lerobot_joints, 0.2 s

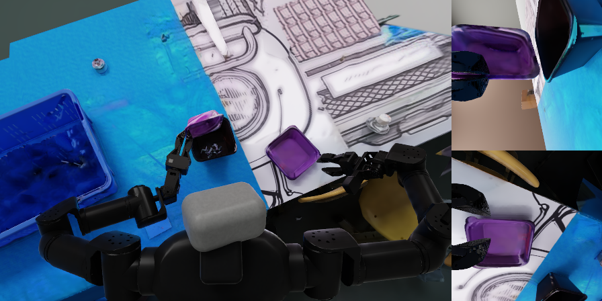R joints -37 -82 62 -77 23 -54 22, 357 -395 119, 22 52 -82, 64 56 53, 39. L joints -31 62 -78 -126 -135 6 -57, 465 130 231, 96 -19 -20, 22 97 13, 2. Camera 41 -13 1323, 31 0 -95, -2 -100 -1
{"right_j1.pos": -36.6, "right_j2.pos": -82.5, "right_j3.pos": 62.1, "right_j4.pos": -77.2, "right_j5.pos": 22.7, "right_j6.pos": -54.0, "right_j7.pos": 21.9, "right_grip.pos": 42, "left_j1.pos": -31.4, "left_j2.pos": 61.5, "left_j3.pos": -77.6, "left_j4.pos": -125.7, "left_j5.pos": -135.4, "left_j6.pos": 6.0, "left_j7.pos": -56.7, "left_grip.pos": 3}

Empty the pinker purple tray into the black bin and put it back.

{"right_j1.pos": -36.6, "right_j2.pos": -82.5, "right_j3.pos": 62.1, "right_j4.pos": -77.2, "right_j5.pos": 22.7, "right_j6.pos": -54.0, "right_j7.pos": 21.9, "right_grip.pos": 44, "left_j1.pos": -26.3, "left_j2.pos": 58.0, "left_j3.pos": -76.5, "left_j4.pos": -125.6, "left_j5.pos": -132.7, "left_j6.pos": 15.0, "left_j7.pos": -64.1, "left_grip.pos": 0}
